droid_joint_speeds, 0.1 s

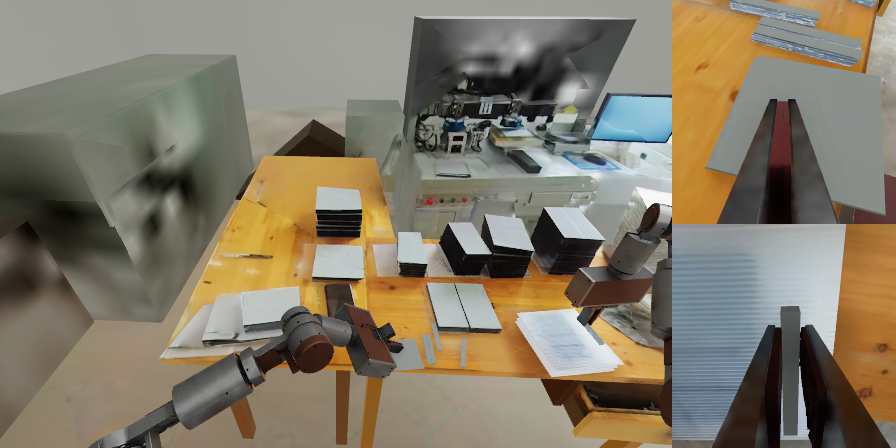R joints 148 -64 -77 -55 2 116 -33, 563 -610 67, 0 -1 -100, 9 -100 1, 8. L joints -114 -103 148 -78 -24 51 13, 511 -144 24, 24 -74 -63, -95 -31 0, 0. Torso joints 28. Base. Camera 55 0 710, 82 0 -58, 1 -100 0

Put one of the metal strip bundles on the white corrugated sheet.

[-0.03, -0.02, 0.00, 0.02, 0.00, -0.08, 0.01, 1.00, 0.00, 0.00, 0.00, 0.00, 0.00, 0.00, 0.00, 1.00, 0.000, 0.000, 0.000, 0.00]
